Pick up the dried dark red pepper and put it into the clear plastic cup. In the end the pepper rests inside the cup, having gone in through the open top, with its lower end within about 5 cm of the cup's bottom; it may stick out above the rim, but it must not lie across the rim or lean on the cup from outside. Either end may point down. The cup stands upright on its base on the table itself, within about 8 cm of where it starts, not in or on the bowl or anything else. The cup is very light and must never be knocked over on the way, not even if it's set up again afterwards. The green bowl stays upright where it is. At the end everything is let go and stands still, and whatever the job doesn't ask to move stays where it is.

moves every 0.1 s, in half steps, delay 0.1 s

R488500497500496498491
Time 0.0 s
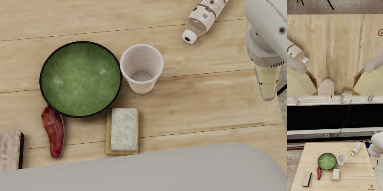C571 R562713344511598515510514401147e575614248

R474500494502492498491
R443498485504480494486
R422498477507472493490
R400500471509466491486
R390502467509462489490
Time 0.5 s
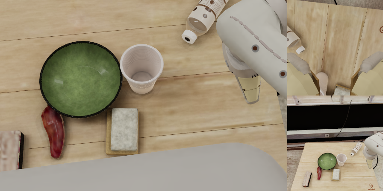C571 R548714339513597521528516405126e572611246

R385504464509458487486
R385506464511458489490
R385510464509458489486
R387512464509460487490
R383516464509460489485
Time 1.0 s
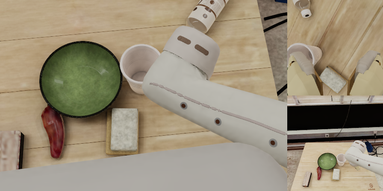C571 R520717329514593533561518423104e564606247

R383520464509458489490
R385526464509458489486
R383528462509458489490
R385534462509456489485
R385540464507456489490
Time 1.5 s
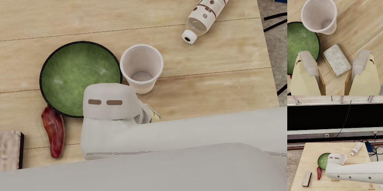C571 R489725319508588546588515455079e552608262

R387546464507458489486
R385550464507458489490
R389560464507456489492
R390566467507456489500
R404570472505460488500
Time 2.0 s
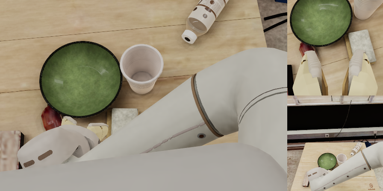C571 R466737313500584554599508487065e536616284

R416570477505464490500
R439562485505472492500
R453556488503476492500
R472538494501486494500
R484526495500492496500
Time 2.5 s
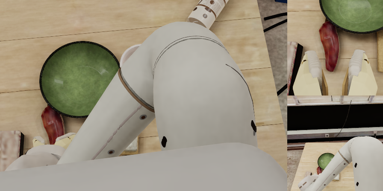C571 R451751310493582557600502510065e517627301

R492510499
R496504498
hold
hold
R500508502
R500516504
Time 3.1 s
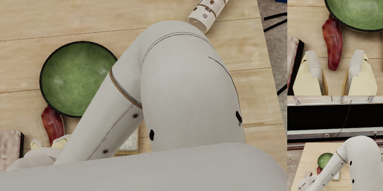C571 R450752310493582557599501511065e514630304

R499530508
R499542510
R499546508
R499544508
R499534506
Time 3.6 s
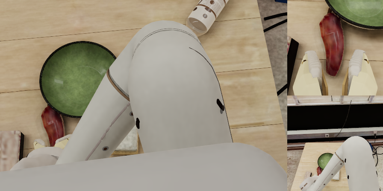C571 R450762312493582557599501511065e510636308

R500528504e479512510
R498518502e481504506
R496512502
R500506500500500500460
R500502500500500500460
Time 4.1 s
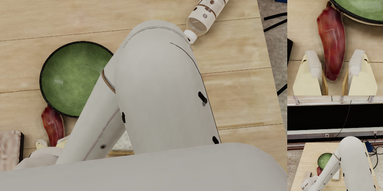C571 R450766313493582557599501511042e507639310

R498500500500500500460
R498500500500500500467
R498500500500500500468
R500500500500500502469
R500500500500500502469
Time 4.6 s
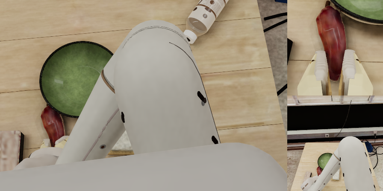C571 R450766313493582557599501511032e507639310

hold
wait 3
R493496491
R487492485
R476474470498500500490
R469458459496502502490
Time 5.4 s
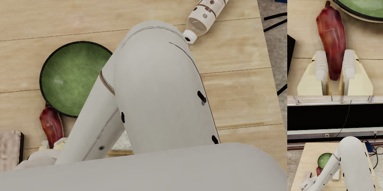C571 R448763308493583556600501510032e510635307

R473428468487518515490
R484408479476532524490e585426441
R506398504474542528490e623420422
R516398519474544528490
R531404533474544528490
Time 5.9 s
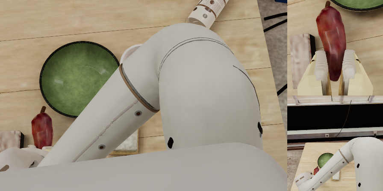C571 R446741304489592537595520477032e528624294

R539408541473544530490
R548416548472546528490
R552422553472546528490
R554430555472544528490
R559434557470544528490
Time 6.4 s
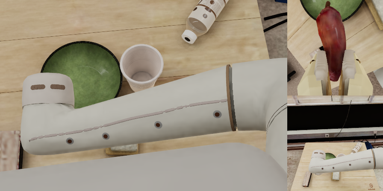C571 R456723314477596519575530441032e552619277

R561444559469544530490
R567452564470546528490
R571460564468546527490
R569464564470544528490
R573470564470542528490
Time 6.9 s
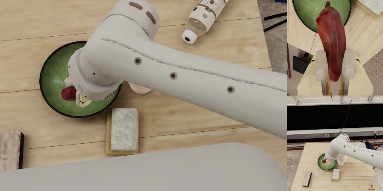C571 R472709331455589504534521408032e570627267

R573474564470542528490
R573482566468544527490
R573484566468544527490
R569492562472540526490
R566496556474536524490
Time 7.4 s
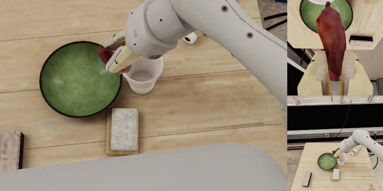C571 R488703346436577501498500400032e578636265

R554500545478528520490
R545504536483524517490
R528504522487516509490
R521504514494508503490
R509502507
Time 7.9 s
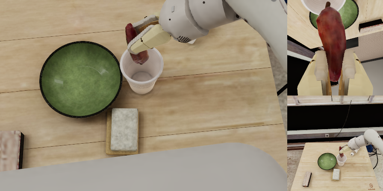C571 R497703354428569504481485403032e583644266

R504502502
hold
hold
R502510502
R500518500
R500538500
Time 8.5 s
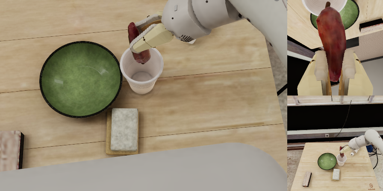C571 R498705354428569504480484403032e583645266

R500554500
R502564498
R500564498
R500564498
R500564498
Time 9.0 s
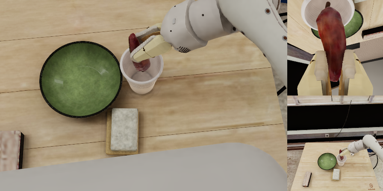C571 R498721354428569504480485403032e585652268

R500558498
R498550498
R498540500
R496532498
R496522500
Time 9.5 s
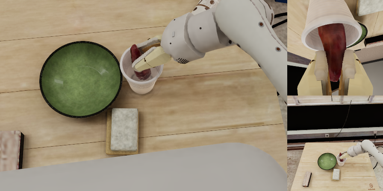C571 R498731354428569504480484403032e586658270

R496514500
R496506500
hold
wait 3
R498502500500500500514
R498502500500500500514
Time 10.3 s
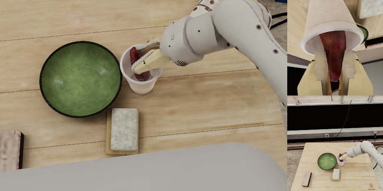C571 R498732354428569504480484403038e586659270

R500500500500500500512
hold
hold
hold
hold
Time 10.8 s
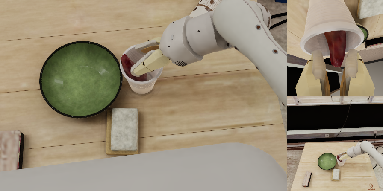C571 R498732354428569504480484403045e586658270

R506488501500500500510
R510478499500500500510
R522450502500500500516
R532430501500500500511
R538418503502502500516
R542416502502502500511
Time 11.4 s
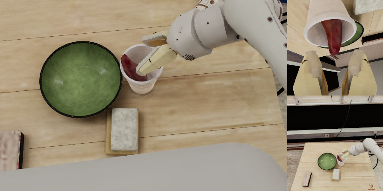C571 R503721353428569502481484403069e586654267

R540424501502502500512
R534434503502502500507
R524454502
R516468501
R508482501
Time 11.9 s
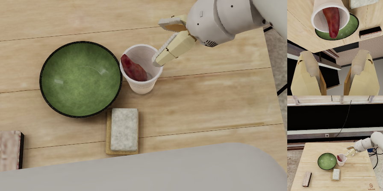C571 R510708353428569503481484403080e587648263

R502490500
R500494500
R502494500
R502494500
R502494500
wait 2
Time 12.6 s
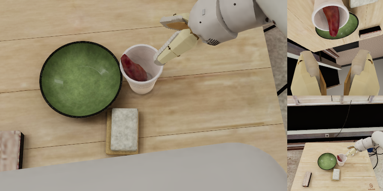C571 R510707353428569503480484403080e587647262

hold
hold
hold
hold
hold
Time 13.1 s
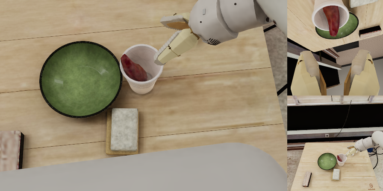C571 R511707354428569504480484403080e587647262

hold
hold
hold
hold
hold
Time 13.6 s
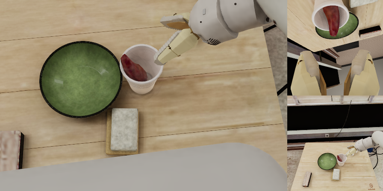C571 R511706354428569504480484403080e587647262

hold
hold
hold
hold
hold
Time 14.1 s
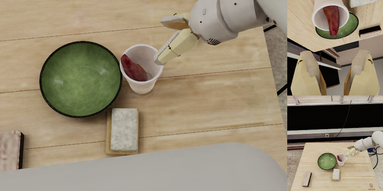C571 R511706354428569504480484403080e587647262

done
